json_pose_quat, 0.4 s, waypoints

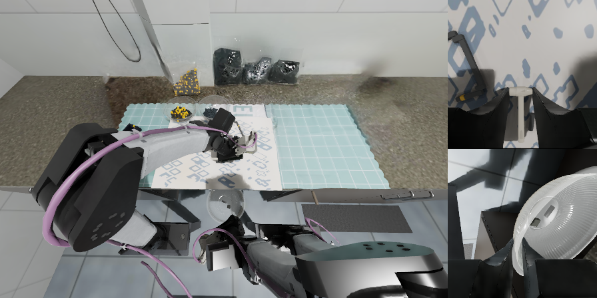R 56 -30 -68, 37 31 -88, 83 32 46, 9. L 295 -29 25, 4 -57 -82, -100 -2 -4, 31. Camera 67 -2 561, 45 1 -89, 1 -100 -1
{"right": {"position": [0.056, -0.030, -0.068], "rotation": [0.071, 0.532, 0.809, 0.239], "gripper": 0.009}, "left": {"position": [0.295, -0.029, 0.025], "rotation": [0.198, 0.676, -0.673, 0.226], "gripper": 0.031}}

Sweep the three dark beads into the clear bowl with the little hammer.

{"right": {"gripper": 0.000}, "left": {"position": [0.248, -0.036, 0.026], "rotation": [0.187, 0.760, -0.577, 0.235], "gripper": 0.027}}
